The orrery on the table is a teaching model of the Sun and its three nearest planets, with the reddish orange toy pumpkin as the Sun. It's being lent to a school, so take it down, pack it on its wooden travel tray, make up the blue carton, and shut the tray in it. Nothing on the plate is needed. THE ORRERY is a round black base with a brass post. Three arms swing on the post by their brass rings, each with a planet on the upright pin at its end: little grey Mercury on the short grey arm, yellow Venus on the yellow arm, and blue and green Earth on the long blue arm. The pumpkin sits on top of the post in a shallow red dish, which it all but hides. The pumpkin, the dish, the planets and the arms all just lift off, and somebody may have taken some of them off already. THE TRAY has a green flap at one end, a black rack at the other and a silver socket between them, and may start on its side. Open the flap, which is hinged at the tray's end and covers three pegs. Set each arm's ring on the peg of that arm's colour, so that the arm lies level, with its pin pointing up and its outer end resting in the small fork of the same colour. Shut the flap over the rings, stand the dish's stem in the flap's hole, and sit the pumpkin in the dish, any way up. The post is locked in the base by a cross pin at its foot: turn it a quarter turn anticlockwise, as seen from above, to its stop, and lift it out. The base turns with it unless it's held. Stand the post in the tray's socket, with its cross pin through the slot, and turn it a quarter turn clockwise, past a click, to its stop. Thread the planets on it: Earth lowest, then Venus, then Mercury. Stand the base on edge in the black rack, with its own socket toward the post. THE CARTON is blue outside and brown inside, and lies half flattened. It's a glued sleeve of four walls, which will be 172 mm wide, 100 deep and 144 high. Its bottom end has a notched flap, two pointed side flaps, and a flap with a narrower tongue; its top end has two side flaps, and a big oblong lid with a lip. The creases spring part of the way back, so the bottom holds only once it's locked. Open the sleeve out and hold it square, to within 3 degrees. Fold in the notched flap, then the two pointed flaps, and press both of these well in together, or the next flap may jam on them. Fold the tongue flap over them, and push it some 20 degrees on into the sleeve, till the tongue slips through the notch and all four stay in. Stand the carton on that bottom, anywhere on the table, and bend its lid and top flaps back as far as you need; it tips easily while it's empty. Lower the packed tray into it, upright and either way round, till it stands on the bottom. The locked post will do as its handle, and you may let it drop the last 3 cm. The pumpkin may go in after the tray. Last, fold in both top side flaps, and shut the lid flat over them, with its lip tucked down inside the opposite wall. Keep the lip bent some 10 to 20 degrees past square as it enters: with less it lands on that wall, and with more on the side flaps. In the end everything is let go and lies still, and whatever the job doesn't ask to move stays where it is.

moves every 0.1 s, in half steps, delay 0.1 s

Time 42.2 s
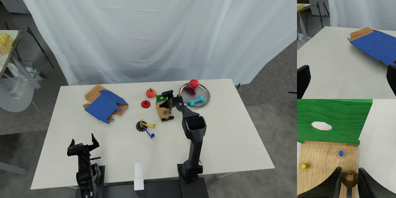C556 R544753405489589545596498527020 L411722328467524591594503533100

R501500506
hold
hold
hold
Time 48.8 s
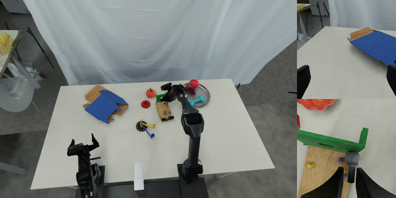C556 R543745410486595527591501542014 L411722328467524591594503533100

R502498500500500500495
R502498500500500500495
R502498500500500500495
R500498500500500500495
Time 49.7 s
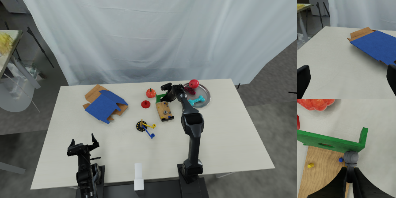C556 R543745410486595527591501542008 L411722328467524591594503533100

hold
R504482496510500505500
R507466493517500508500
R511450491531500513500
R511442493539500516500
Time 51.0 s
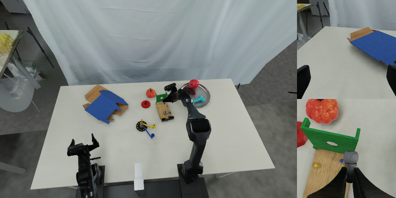C556 R544736408478587545591501542008 L411722328467524591594503533100

hold
hold
hold
R528498497504520500500
R555498495508540501500
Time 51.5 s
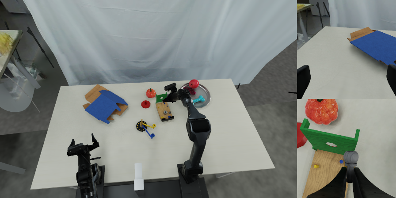C556 R545736407478586545591501541008 L411722328467524591594503533100

R575496495512554503500
R585494498516558503500
R575498491536538497500
R564504484555518491500
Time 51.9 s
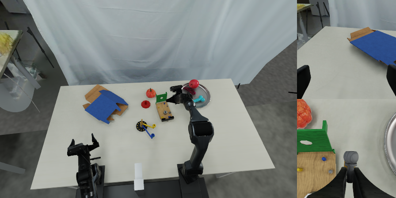C556 R557736406492582557599500513008 L411722328467524591594503533100

R546510476551500487500
R533514473539492488500
R521520470539486510500
R511530469546480528500
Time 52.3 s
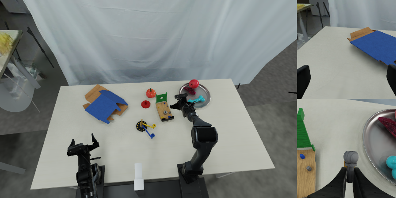C556 R565740401497566575599491512008 L411722328467524591594503533100

R497534470539468532500
R485534470530458523500
R486526479517464512500
R488520483512472505500
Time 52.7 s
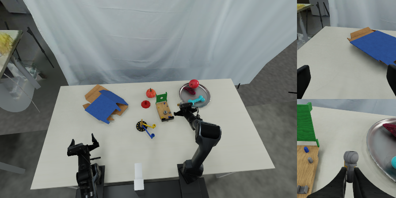C556 R566745396476549584596500528008 L411722328467524591594503533100

R489514489506482503500
R491510493502490502500
R492508495500494502500
R492508497
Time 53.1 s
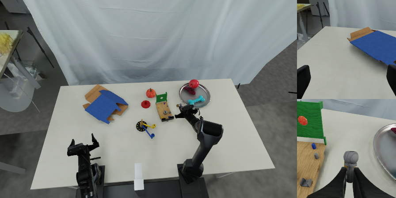C556 R566746396470546584594500533008 L411722328467524591594503533100

R492508497
R492508497
R494508497
R496504498
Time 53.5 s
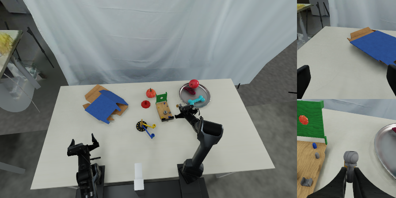C556 R565747395469546583594501534008 L411722328467524591594503533100

hold
hold
hold
hold
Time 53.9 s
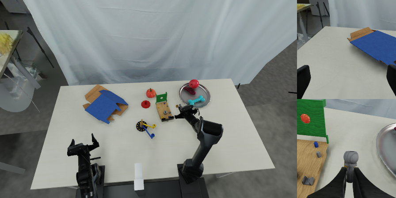C556 R565747395469546583594501535008 L411722328467524591594503533100

R500512500500500500509
R500526500
R502536500
R504538500
R508530497
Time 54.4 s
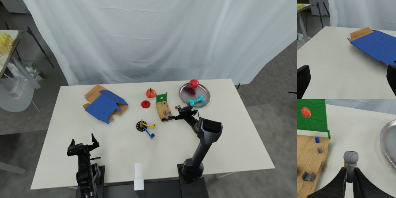C556 R564752395467547582593502536008 L411722328467524591594503533100

R511524491
R511522487
R514528483
R514532483496504498500
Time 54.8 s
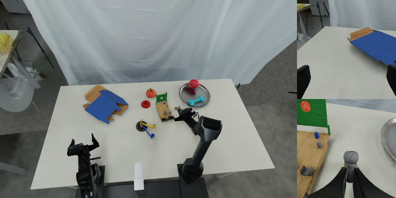C556 R564754394467544584593501537008 L411722328467524591594503533100

R512536483494504495500
R509534485492504495500
R509532487494502497500
R509530487494502497500
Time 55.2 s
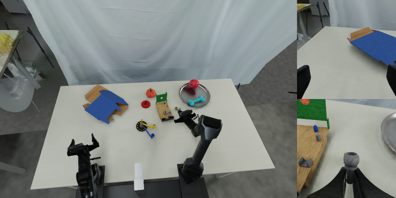C556 R565757392468544584593501536008 L411722328467524591594503533100

R509532487494502497500
R507528489494502497500
R507522491494502497500
R507518491494502497500
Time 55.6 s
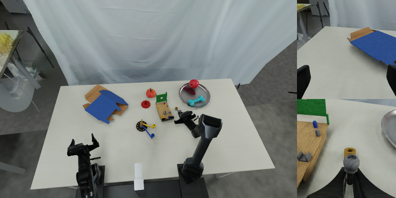C556 R566759392467544584593501536008 L411722328467524591594503533100

R507518491494502497500
R507516491492502497500
R507516493492502497500
R505516492492502497500
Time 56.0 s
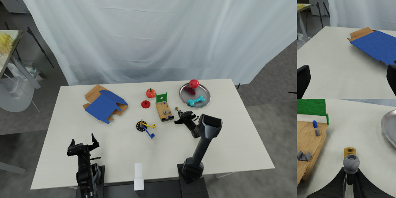C556 R566759391467544584593501536008 L411722328467524591594503533100

R505516492492502497500
R505514492494502497500
R505512494494502497500
R504506496
R502504498
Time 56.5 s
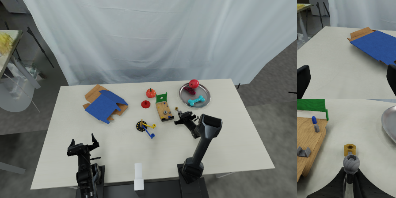C556 R566760391468546583594501535008 L411722328467524591594503533100

R502504498
hold
hold
hold
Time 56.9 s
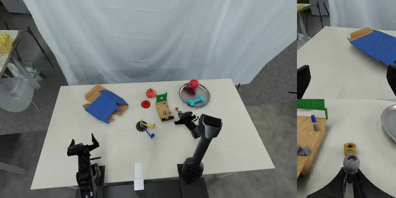C556 R566761390469546583594501535008 L411722328467524591594503533100

R500500500500500500515
R500500500500500500515
R500494504502500500508
R499488508506500503500
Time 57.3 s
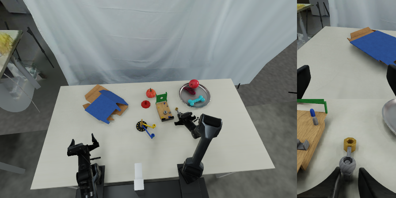C556 R567763389469549581594501535022 L411722328467524591594503533100

R497488508506500503500
R497488508506500501500
R497490506
R498492504
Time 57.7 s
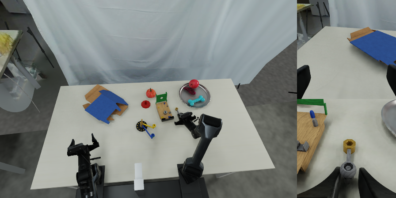C556 R567762390470548582594501534022 L411722328467524591594503533100

R498494504
R498496502
R498498502
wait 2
R503480486500498500508
R509462473500498500508
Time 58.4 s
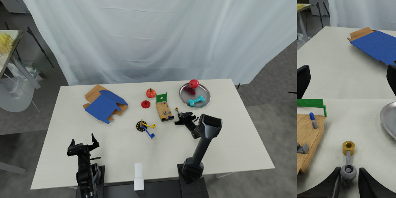C556 R567761390470547583594500534025 L411722328467524591594503533100

R509436469494504499505
R507426468486510501500
R505448484472528499505
R504476496460542498505
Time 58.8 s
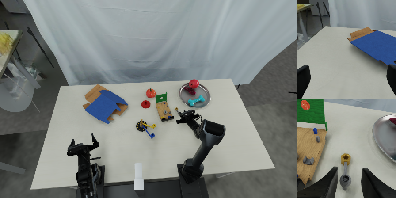C556 R568747387474549583595499530032 L411722328467524591594503533100

R503500506448538477500
R511502515442530457500
R506502523447518463500
R496506526456510480500
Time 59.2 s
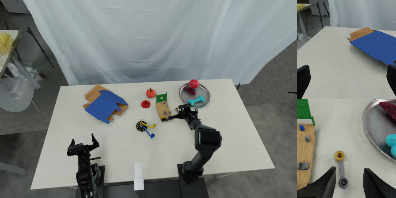C556 R568746390497572569598488516034 L411722328467524591594503533100

R496512524454506500500
R493516515459502508500
R485520513446496523500
R483520510450484518500
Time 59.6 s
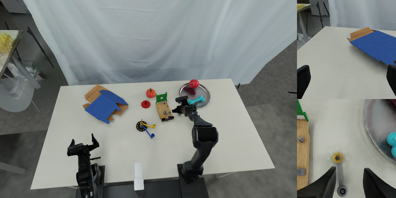C556 R566747395497585553598493517034 L411722328467524591594503533100

R485520511457472508500
R490518503472470501500
R494514501478476498500
R500510498486488501500
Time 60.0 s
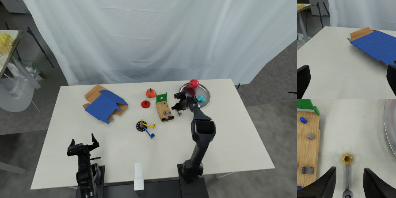C556 R564749397489593536595499532034 L411722328467524591594503533100

R502506496492494501500
R505504494
R505504494
R505504494
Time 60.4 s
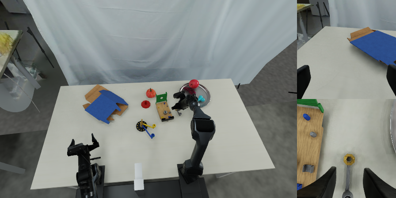C556 R564749397488593534594500535034 L411722328467524591594503533100

R507504495
R504504496
hold
hold
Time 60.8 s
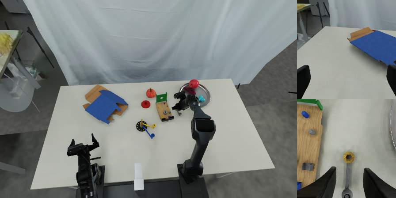C556 R564750397487594532594501535034 L411722328467524591594503533100

hold
hold
R495522508
R493538515
R492540517
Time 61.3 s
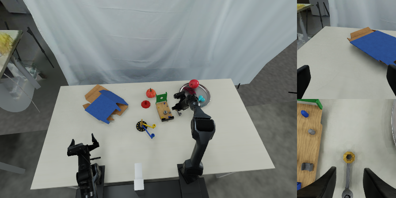C556 R564752397487594531594502534034 L411722328467524591594503533100

R490536519
R488530519
R488526519
R488522517
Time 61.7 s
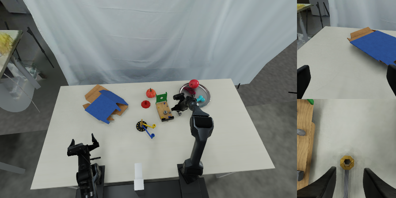C556 R564759399487594530594502533034 L411722328467524591594503533100

R489514513
R491512513
R491512513
R491514513
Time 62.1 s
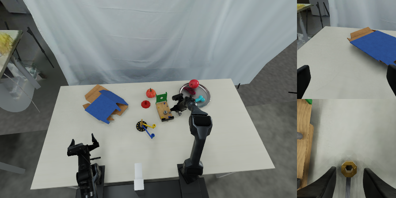C556 R563761400487594530594502534034 L411722328467524591594503533100

R491514511
R491510511
R491504509
R493500507
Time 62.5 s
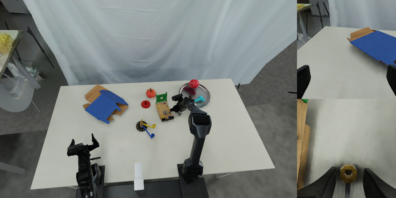C556 R563764400487594530594502534034 L411722328467524591594503533100

R493498507504500498495
R493498507504500498495
R493498507504500498494
R496498504502500498494
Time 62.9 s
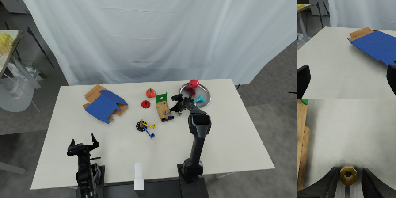C556 R563764401487594532594501534029 L411722328467524591594503533100

R498500502500500500494
R500500500500500500494
R500500500500500500494
R502500500500500500494
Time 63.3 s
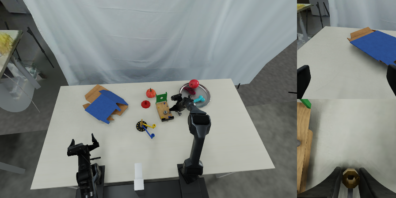C556 R562764401487594532594501534020 L411722328467524591594503533100

R502500500500500500494
R500500500500500500495
R500500500500500500495
R500500500500500500507
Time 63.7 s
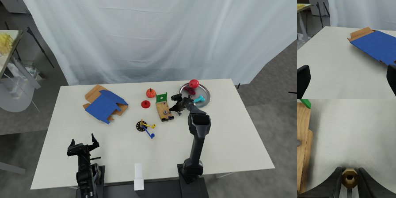C556 R562764401487594532594501534020 L411722328467524591594503533100

hold
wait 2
R500482498
R502466498
R502444498
